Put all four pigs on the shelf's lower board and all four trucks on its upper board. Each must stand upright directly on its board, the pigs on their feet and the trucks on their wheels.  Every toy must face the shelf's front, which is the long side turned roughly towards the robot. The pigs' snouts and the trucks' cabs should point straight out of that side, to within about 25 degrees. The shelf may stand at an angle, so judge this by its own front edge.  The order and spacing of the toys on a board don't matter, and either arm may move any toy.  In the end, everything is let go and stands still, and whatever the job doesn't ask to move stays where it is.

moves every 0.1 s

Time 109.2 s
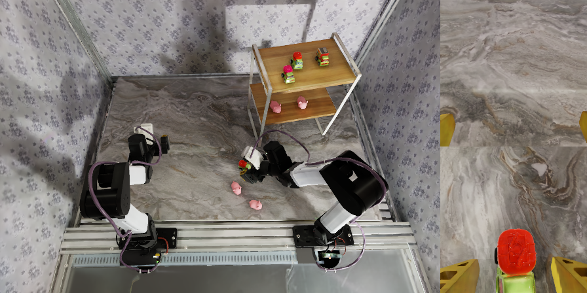C562 R516736352433565535547500589057 L423725382495549587600502505093

hold
R501500499500499500460
R501500499500499500460
R502492499500500500461
R502483499500500500472
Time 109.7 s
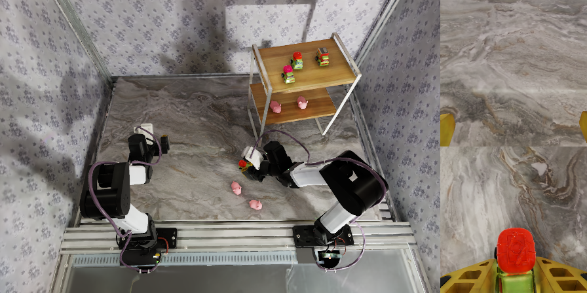C562 R516736352433566535547500589029 L423725382495549587600502505093

R506469500500501500472
R509455502501503500472
R516440507501506501490
R521432511501509501490
R531430513499513500490
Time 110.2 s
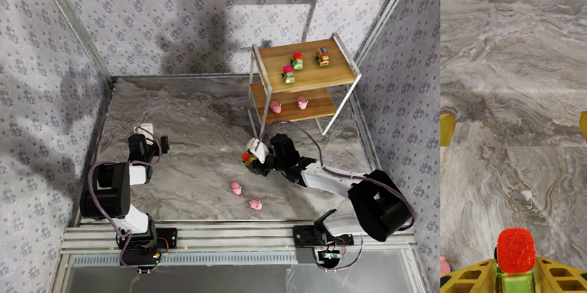C562 R519718353433562540550498586029 L423725382495549587600502505093

R537433510498515499490
R541437508496516499490
R544439506495517499490
R545438505495518499490
R545437504496518499490
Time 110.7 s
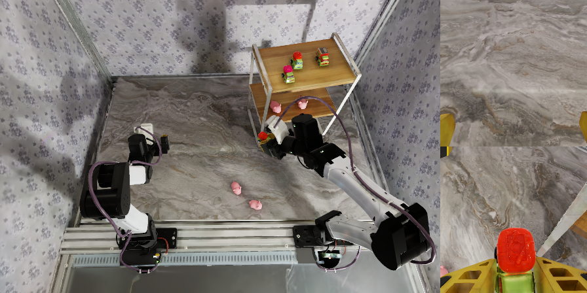C562 R531695359440561552565498576029 L423725382495549587600502505093

R545436504497518500490
R546436503497518500490
R547437504498518500490
R547436503498518500490
R545439507498519500490
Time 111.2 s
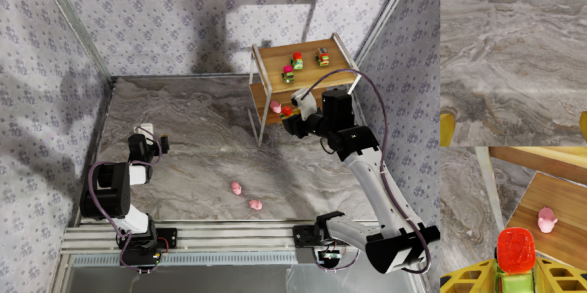C562 R548666366454557567582498558029 L423725382495549587600502505093

R544444511496519500490
R542453520495520500490
R542458527495521500490
R535470530496519500490
R529480530497518500490
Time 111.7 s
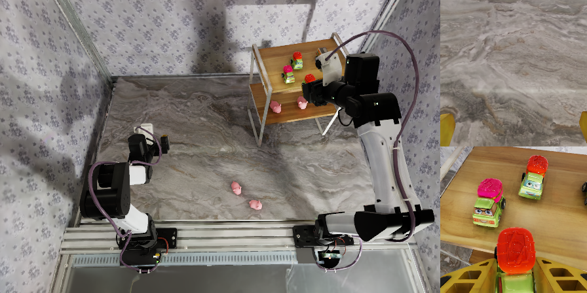C562 R561648380470557576593499538029 L423725382495549587600502505093

R525487528497516500490
R520488519498513500490
R519491517500512500490
R517494514501510500490
R516494515501509500490
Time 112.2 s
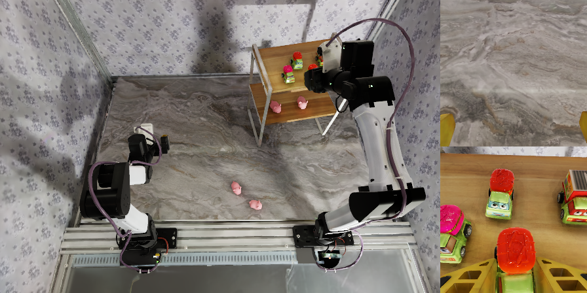C562 R565649390479561576596500526029 L423725382495549587600502505093

R515492517502509500490
R514488514504508500490
R512488509505506500490
R511486507506505500490
R510488507506504500490
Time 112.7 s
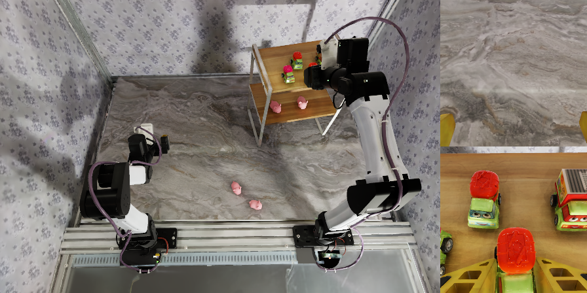C562 R566651394482562576598501522029 L423725382495549587600502505093

R510493507505504500490
R510497507504504500490
R510500506503504500490
R510497505503504500490
R510495503503503500490
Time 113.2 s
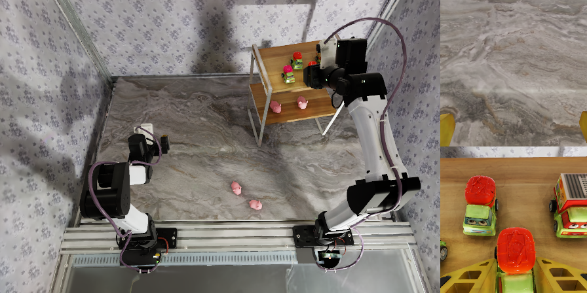C562 R566652396483560578598501521029 L423725382495549587600502505093

R510495502503503500490
R509495501502503499490
R509495500502503499490
R509495499501503499490
R508495499501503499490
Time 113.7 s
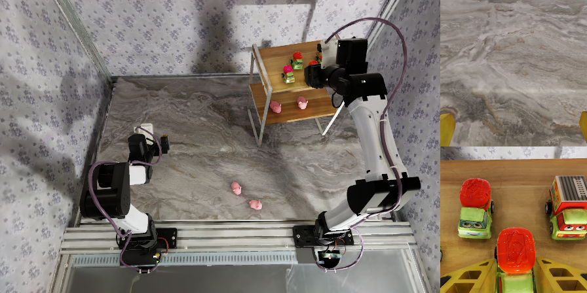C562 R567652397484560579598500520029 L423725382495549587600502505093

R506495499
R503495498
R501495498
R501495498
R501495498
R501496498
R501496498
R500496498
R500496498
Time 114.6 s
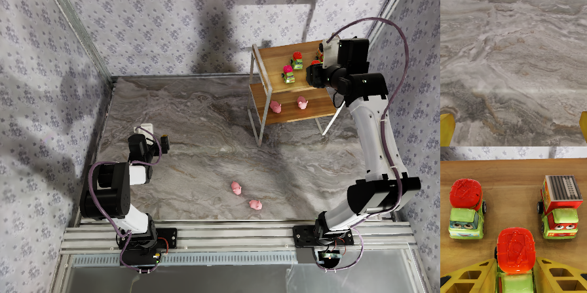C562 R569652397486560579598499518029 L423725382495549587600502505093

R499496498
R499496498
R499498498
R499499498
R499499498
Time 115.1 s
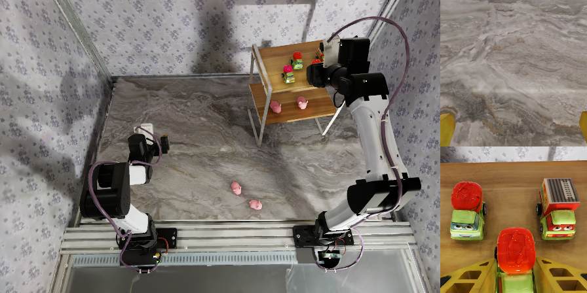C562 R569651397486559579598499518029 L423725382495549587600502505093

R499499499
hold
R499499499
hold
R499499499501499501522
R499499500501499501522
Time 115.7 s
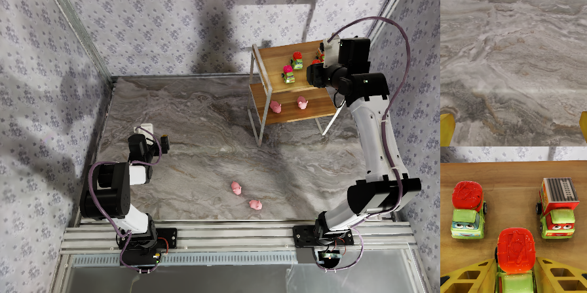C562 R569651396486559579598499518039 L423725382495549587600502505093

R499500500500500501520
R498502501
R499503502
R499503502
R499497496
R500491490
R502483479500499500500
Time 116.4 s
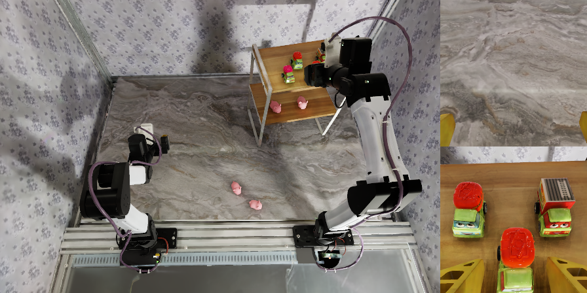C562 R569650396486559580599499517049 L423725382495549587600502505093

R503476469
R500482458502497500500
R497493452503496501500
R496505460502495500500
R493522469501494500500
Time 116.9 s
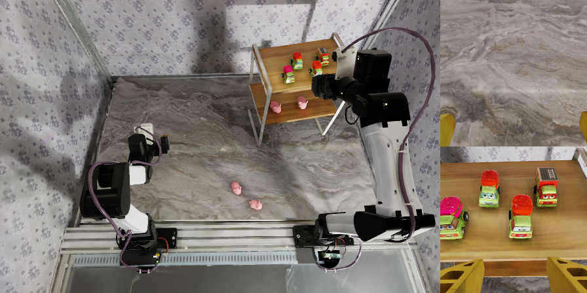C562 R570643378484554583598500518049 L423725382495549587600502505093

R489531479502493500500
R486543486502492500500
R483539491506491500500
R485520500508492500500
R482519506509491500500
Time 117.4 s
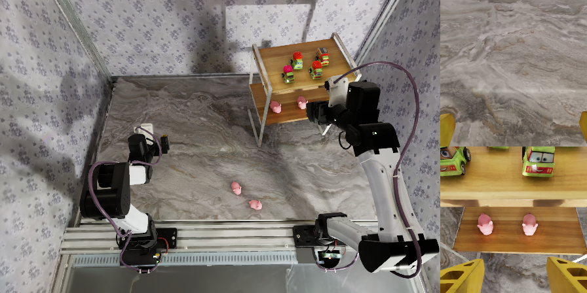C562 R568659371480555581597502523049 L423725382495549587600502505093

R480522510510491500500
R480527508508491500500
R479530507508491500500
R479527509510490501500
R479526508510491501500
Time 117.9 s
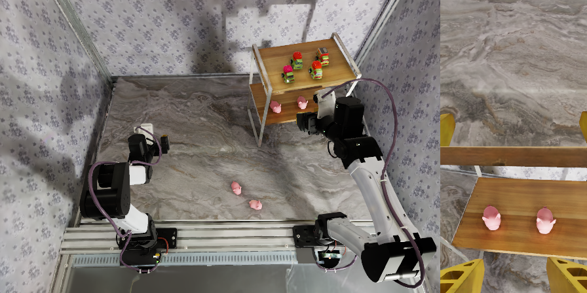C562 R563674371474552581596502529049 L423725382495549587600502505093

R480525509510491501500
R480520509511491501500
R482516508510492501500
R483512507510492500500
R486505506509493500500
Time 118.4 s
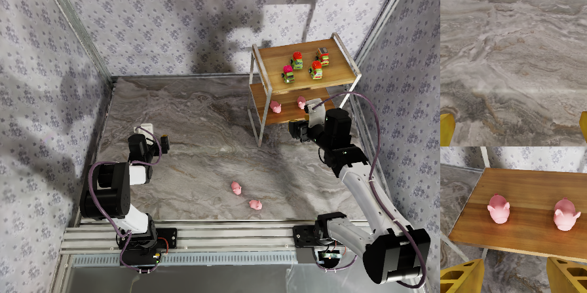C562 R559684373468547583594502535049 L423725382495549587600502505093

R487506505507494500500
R488508504506494500500
R488511503504494499500
R488513502503494499500
R488513502503494499500
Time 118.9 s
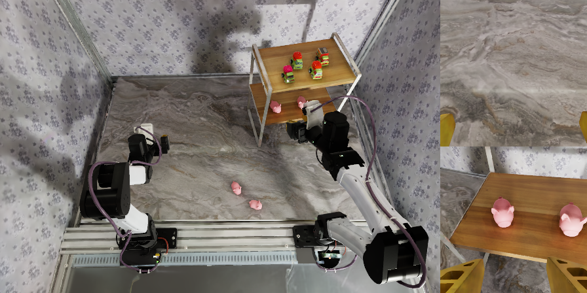C562 R558685374466542584593501537049 L423725382495549587600502505093

R488515502502494499500
R489517502502495499500
R489514502501495499500
R490512502501496499500
R491510502500496498500
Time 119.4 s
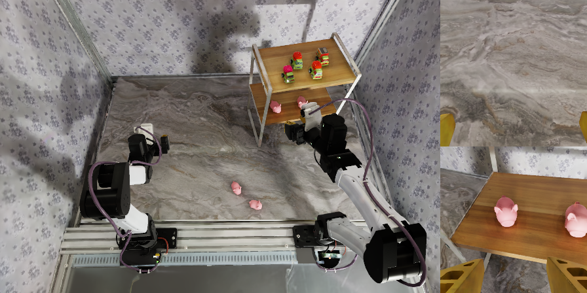C562 R557687374464540584592501539049 L423725382495549587600502505093

R492510501500496498500
R493512501499496498500
R493511501499496498500
R494510500499497499500
R496506499
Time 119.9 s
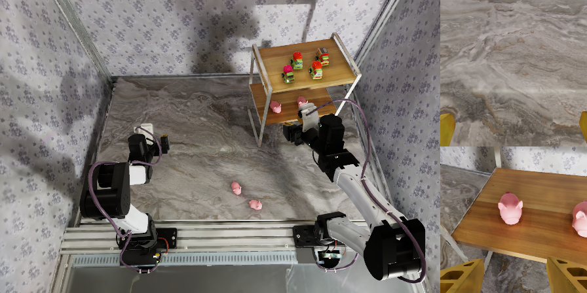C562 R555689374462541583591501541049 L423725382495549587600502505093

R498502500
hold
hold
hold
hold
R499499508502497501500
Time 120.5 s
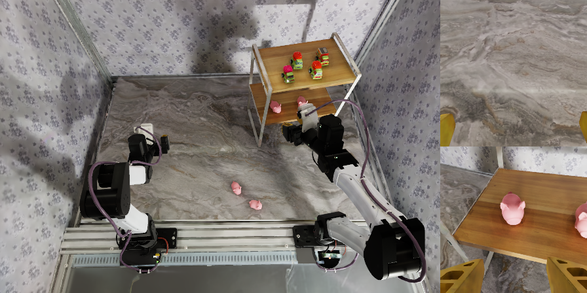C562 R555689374462540583591500542049 L423725382495549587600502505093

R497497516503494501500
R496502524505492502500
R496501528507491503500
R490496533507494502500
R485493534505496501500
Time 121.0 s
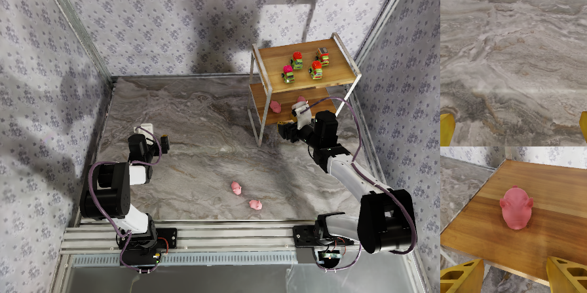C562 R552696382453540579586502551050 L423725382495549587600502505093

R483489534504498499500
R488489524
R491491520502501499500
R494492519501503499500
R494493521500503499500
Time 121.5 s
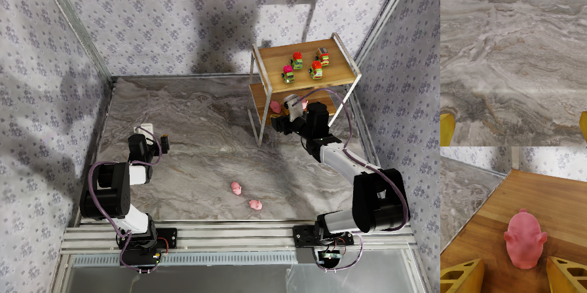C562 R545696389450540577584501555050 L423725382495549587600502505093

R496494520500504499500
R500495516500505499500
R501495515500505499500
R501496514500504500500
R500496516500504500500
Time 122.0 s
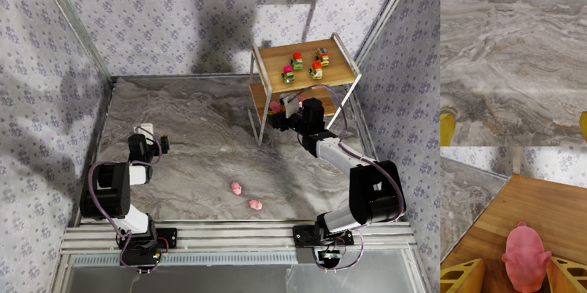C562 R543697393450540577584500555050 L423725382495549587600502505093

R500497515500504500500
R500497514499504500500
R501497512499505500500
R503497510499505500500
R504497508498505500500
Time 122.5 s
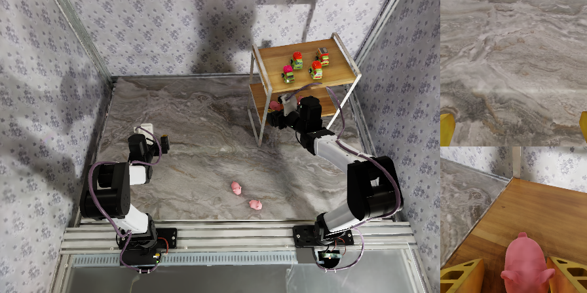C562 R542697395450540577584499555050 L423725382495549587600502505093

R504497508498505500500
R504497508498505500500
R504497508498505500500
R504498505498504500500
R503499502
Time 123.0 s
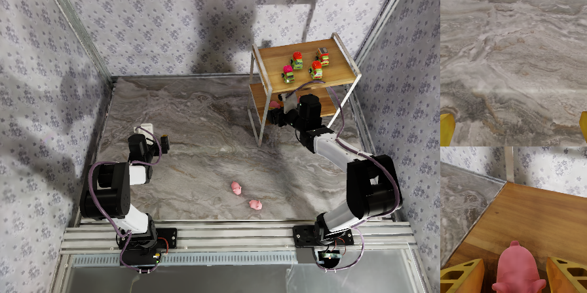C562 R543696397452540578585500552050 L423725382495549587600502505093

R502501500
hold
hold
hold
hold
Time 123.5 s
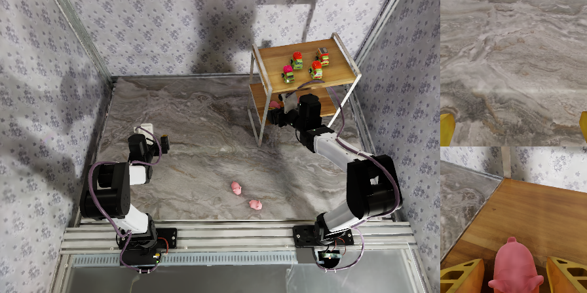C562 R543696397453542578586500551050 L423725382495549587600502505093

R499498500
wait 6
R500499500501499500495
R500498500501499500495
R500499500501499500492
R500499501501500500492
R500499501501500500492
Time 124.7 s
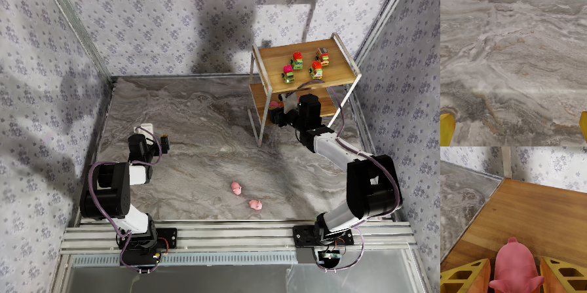C562 R543696397453542578586500551039 L423725382495549587600502505093

R500499501501500500492
R500499501501500500492
R500499501501500500492
R500499501501500500492
R500499501501500500492
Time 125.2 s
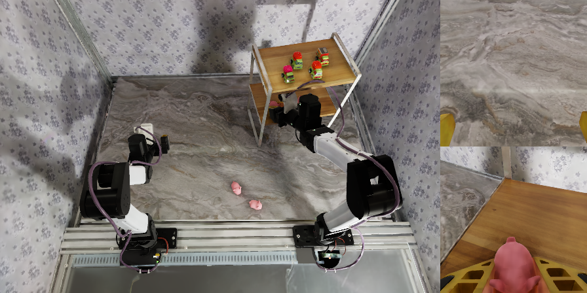C562 R543696397453541578586500551024 L423725382495549587600502505093

R500499501501500500492
R500499500501500500492
R500500500500500500492
R500501500500500500495
R501501500500500500495
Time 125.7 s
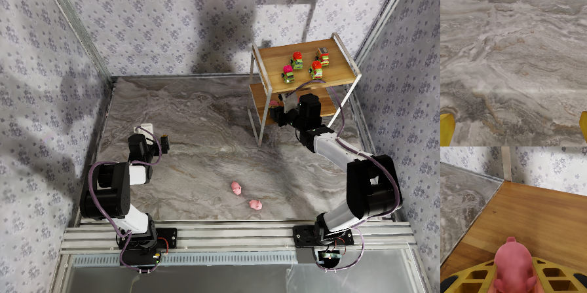C562 R543696397453540579586500551021 L423725382495549587600502505093

R501499500500502500506
R501497500500504500500
R503497500499511500500
R504497500499517500500
R507497500500523500500
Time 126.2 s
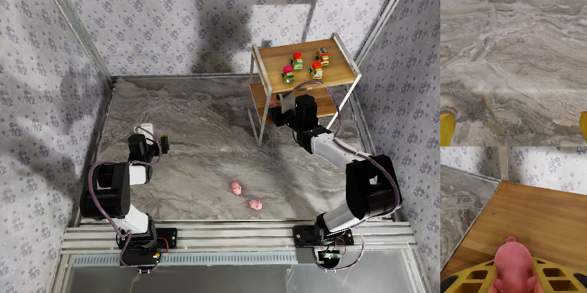C562 R542696397458541581588499547021 L423725382495549587600502505093

R513496500500527501500
R517496501500527501500
R518497500501527501500
R517499500501521501500
R515500499501516501500
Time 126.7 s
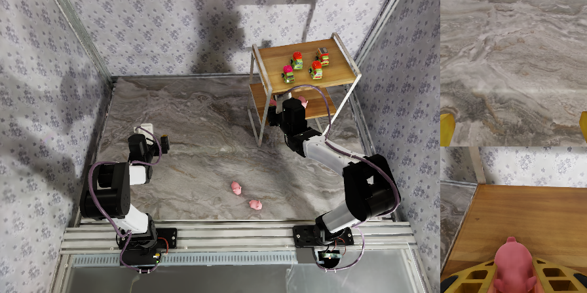C562 R543696398480541589597498522021 L423725382495549587600502505093

R513501499500511501500
R510501499500508501500
R507502498500505501500
R505502497500504501500
R504502497499503501500
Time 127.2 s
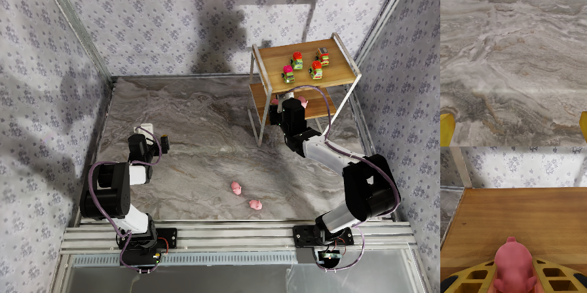C562 R545695398486540591599498516021 L423725382495549587600502505093

R503503497
R502503497
R502503497
R501503497
R501502497
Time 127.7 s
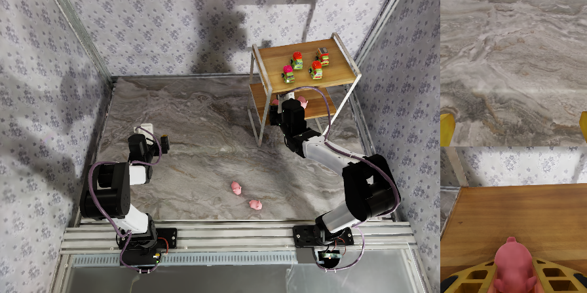C562 R546696398488541591599499514021 L423725382495549587600502505093

R501500498
hold
hold
hold
hold
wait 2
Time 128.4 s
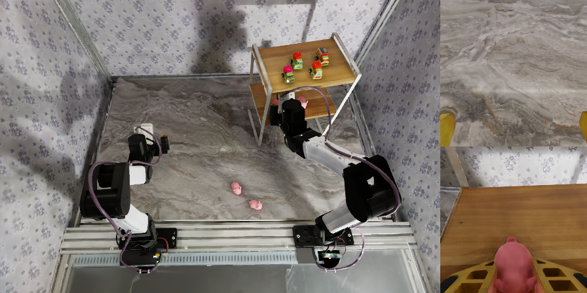C562 R546696398488541591599499514021 L423725382495549587600502505093

R500502499
hold
hold
hold
hold
R499500500500500500528
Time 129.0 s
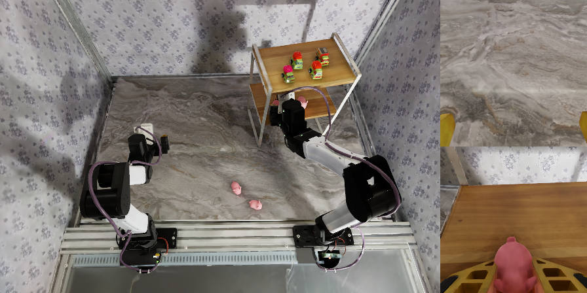C562 R546696398488541590599499514021 L423725382495549587600502505093

R499500500501500500528
R500500500500500500516
hold
R499498501
R499498501
R500497493
R501496485
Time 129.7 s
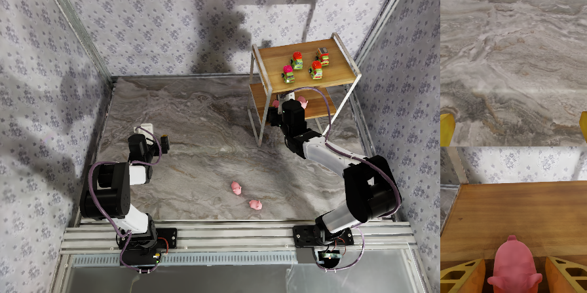C562 R546696397487541590599499514048 L423725382495549587600502505093

R504495472
R507496464
R510497460498495499500
R511499458496491499500
R508503468495490499500
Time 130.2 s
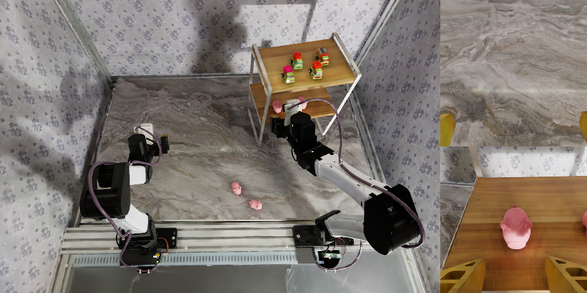C562 R548691382482539590598500519048 L423725382495549587600502505093

R501511467493484498500
R497519465491479496500
R493526459490475495500
R488526457490473496500
R483526458491471496500
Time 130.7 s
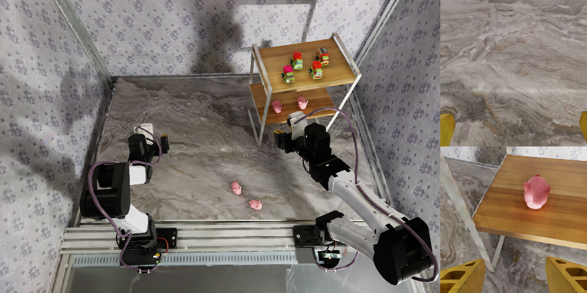C562 R548694368464544582591499541048 L423725382495549587600502505093

R482528459490471495500
R483528458491471495500
R483527458491471495500
R484526457492471495500
R483526457492470495500
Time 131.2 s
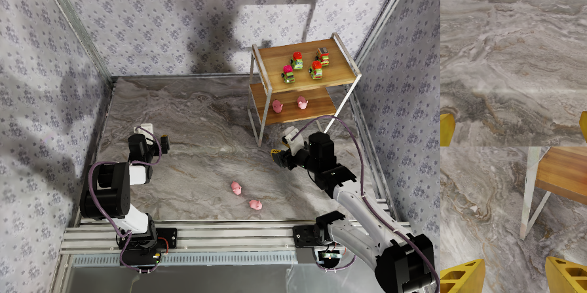C562 R544701355445552566576498565048 L423725382495549587600502505093

R484527456492470495500
R484527455492471495500
R485526454493471495500
R485525454493471495500
R485524453493470495500
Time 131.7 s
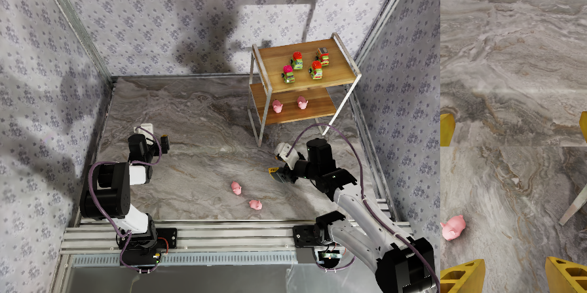C562 R539709341432561542550496587048 L423725382495549587600502505093

R483524451493470495500
R484525450493470495500
R486526451492471495500
R490521462493478496500
R492519466493481497500
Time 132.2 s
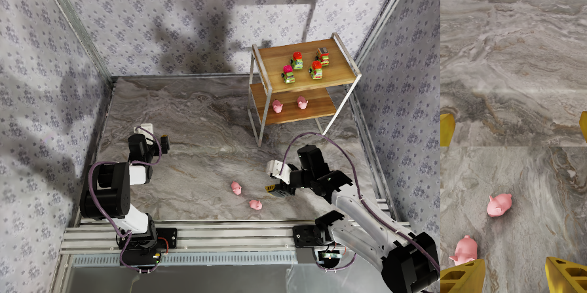C562 R534715328428566520521494597048 L423725382495549587600502505093

R493517469493483497500
R493517469492483497500
R494515471492485497500
R495514474493487498500
R497512476493489499500
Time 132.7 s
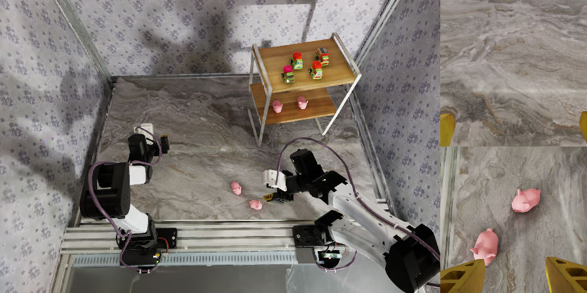C562 R531718321429570509506494600048 L423725382495549587600502505093

R498512478493490499500
R498511479492491499500
R497511479492491498500
R497511479492491498500
R499510481492493498500
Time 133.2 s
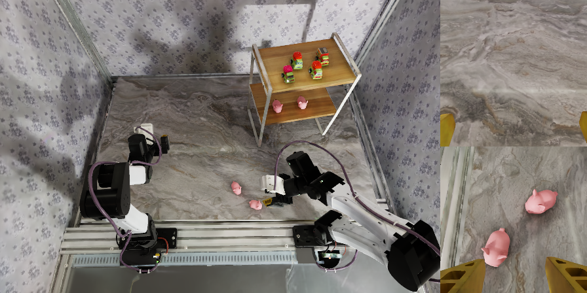C562 R530720318429571503498493600048 L423725382495549587600502505093

R501509485492495499500
R502508487492496499500
R502508487492497499500
R501508487491497499500
R501508487491497499500
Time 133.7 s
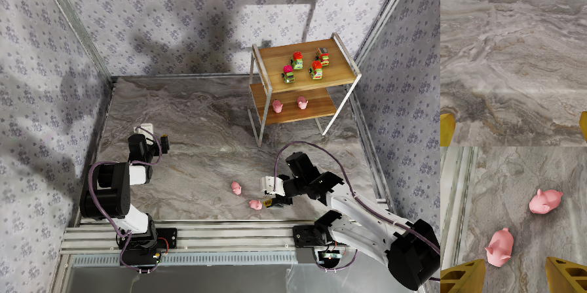C562 R530720317430571501496495600048 L423725382495549587600502505093

R501506489493497500500
R501503492495498500500
R500500495
hold
hold
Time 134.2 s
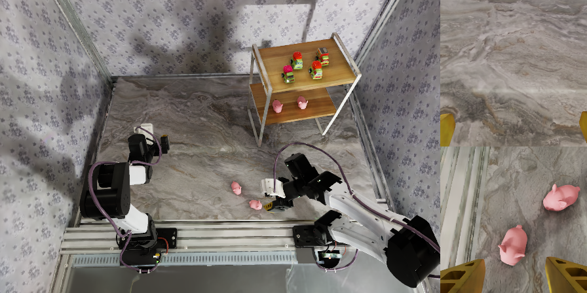C562 R530722314430571495494501600048 L423725382495549587600502505093

hold
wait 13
R498500501501503499506
R496501500501505498506
R493502500501509497500
R491502503503513496500
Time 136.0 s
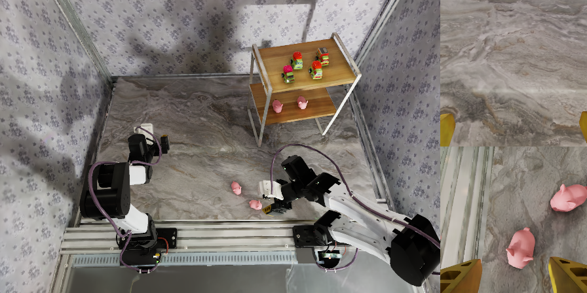C562 R529722312432573494495503600053 L423725382495549587600502505093

R488500505503517495500
R487501506503520494500
R491513509502522494500
R495520514503523496500
R498525517504521497500
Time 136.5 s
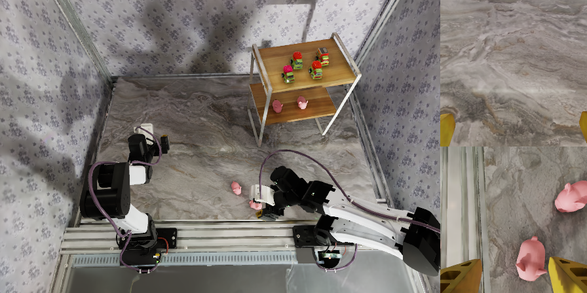C562 R525726309439579503510503599053 L423725382495549587600502505093

R499526516503517498500
R497519516504513500500
R495514515505509502500
R494510513506507503500
R495509510505505503500
